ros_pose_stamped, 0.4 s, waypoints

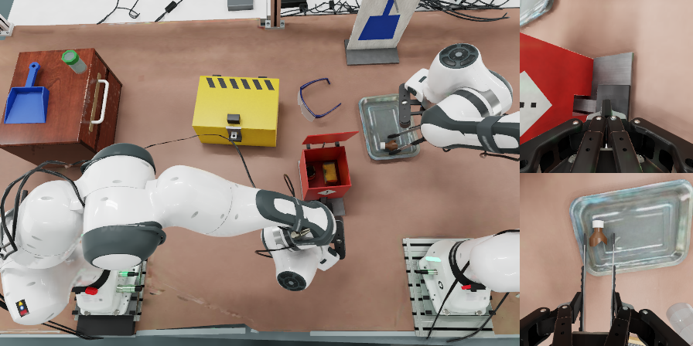R 391 -471 153, 1 -24 -97, 99 -12 4, 49. L 167 -161 26, 61 -38 -69, -78 -12 -62, 0. Camera -39 5 1038, 32 4 -95, -1 -100 -5
right_pose: {position: {x: 0.3907, y: -0.4712, z: 0.1534}, orientation: {x: 0.744, y: 0.657, z: -0.079, w: 0.093}}
right_gripper: {position: 0.0488}
left_pose: {position: {x: 0.1675, y: -0.1615, z: 0.0263}, orientation: {x: -0.644, y: 0.658, z: -0.379, w: 0.093}}
left_gripper: {position: 0.0000}

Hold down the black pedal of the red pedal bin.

right_pose: {position: {x: 0.3897, y: -0.4718, z: 0.1522}, orientation: {x: 0.743, y: 0.658, z: -0.076, w: 0.095}}
right_gripper: {position: 0.0013}
left_pose: {position: {x: 0.1672, y: -0.1586, z: 0.0113}, orientation: {x: -0.648, y: 0.659, z: -0.370, w: 0.093}}
left_gripper: {position: 0.0005}
